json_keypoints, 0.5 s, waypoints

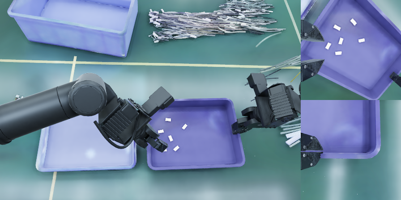R 393 -361 98, 0 13 -99, 1 -99 -13, 4. L 341 -73 159, 0 -45 -89, -79 -54 28, 39. Camera 160 -8 872, 42 -5 -91, -3 -100 4
{"right": {"points": [392.8, -375.7, 216.8, 392.3, -348.7, 99.2, 392.7, -372.6, 96.2]}, "left": {"points": [341.8, -19.1, 265.7, 318.1, -89.4, 167.0, 364.7, -57.6, 150.6]}}

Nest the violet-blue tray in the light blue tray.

{"right": {"points": [393.2, -176.4, 218.7, 392.7, -150.6, 101.0, 392.8, -170.5, 98.4]}, "left": {"points": [378.5, 140.5, 278.2, 352.4, 97.2, 165.3, 402.4, 129.6, 157.3]}}
